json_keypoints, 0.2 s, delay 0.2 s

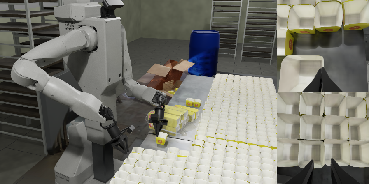R 499 -435 117, 57 3 -82, 19 -98 9, 25. L 540 -164 94, 17 -55 -82, -98 -19 -8, 0. Base. Camera 1169 -1452 880, -48 81 -34, 86 51 0
{"right": {"points": [431.1, -438.7, 215.5, 495.2, -412.8, 114.8, 503.6, -457.2, 119.0]}, "left": {"points": [519.2, -98.5, 192.3, 530.2, -166.1, 93.2, 550.0, -162.1, 94.8]}, "base": [0.0, 0.0, 0.000]}

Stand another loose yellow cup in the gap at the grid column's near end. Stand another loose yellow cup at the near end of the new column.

{"right": {"points": [431.0, -437.2, 215.7, 495.0, -410.2, 115.0, 503.8, -456.3, 119.2]}, "left": {"points": [522.0, -120.7, 172.9, 532.7, -188.5, 73.9, 552.3, -184.7, 75.5]}, "base": [0.0, 0.1, 0.000]}
